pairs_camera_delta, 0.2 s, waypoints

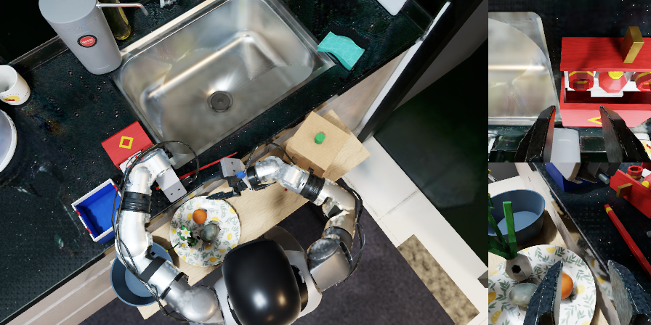R -91 69 1055, -94 29 20, -21 -92 35, 39. L -236 -17 1058, -27 -12 96, -82 54 -16, 37. Camera 1070, 0 -30 -95

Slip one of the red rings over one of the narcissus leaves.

R: position x=-9 y=-37 z=-14 rotation rx=-0.4 ry=-8.3 rz=+1.6 grip=-1 | L: position x=-3 y=+2 z=+2 rotation rx=-0.3 ry=-0.6 rz=+0.2 grip=+1
